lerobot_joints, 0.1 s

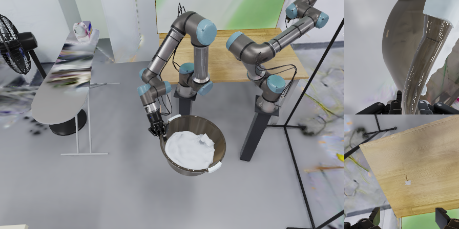R joints 45 -127 110 -96 -70 -42, 377 -346 1148, 51 -1 -86, -2 100 -3, 87. L joints 233 -84 129 -145 -46 -29, -551 308 855, -52 -49 -70, 8 -84 53, 19. Camera -1302 52 2027, 62 17 -77, 25 -97 0
{"right_j1.pos": 44.9, "right_j2.pos": -127.2, "right_j3.pos": 110.0, "right_j4.pos": -95.8, "right_j5.pos": -69.6, "right_j6.pos": -42.0, "right_grip.pos": 100, "left_j1.pos": 232.6, "left_j2.pos": -83.8, "left_j3.pos": 129.5, "left_j4.pos": -145.0, "left_j5.pos": -45.6, "left_j6.pos": -28.5, "left_grip.pos": 21}

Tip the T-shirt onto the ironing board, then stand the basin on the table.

{"right_j1.pos": 44.9, "right_j2.pos": -127.2, "right_j3.pos": 110.0, "right_j4.pos": -95.8, "right_j5.pos": -69.6, "right_j6.pos": -42.0, "right_grip.pos": 100, "left_j1.pos": 227.8, "left_j2.pos": -85.2, "left_j3.pos": 120.7, "left_j4.pos": -130.4, "left_j5.pos": -44.8, "left_j6.pos": -35.4, "left_grip.pos": 0}
